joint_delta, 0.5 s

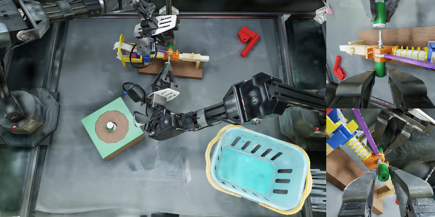R joints 7 51 -12 98 -101 -105, 149 4 100, 100 -10 1, -6 -55 83, 16. L joints 35 24 -2 -26 50 145, 242 -8 97, -10 -46 -88, 10 88 -47, 16. Camera -248 -5 862, 32 2 -95, 2 -100 -2

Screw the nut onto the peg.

R500505505500501494484 L500500500500500500484
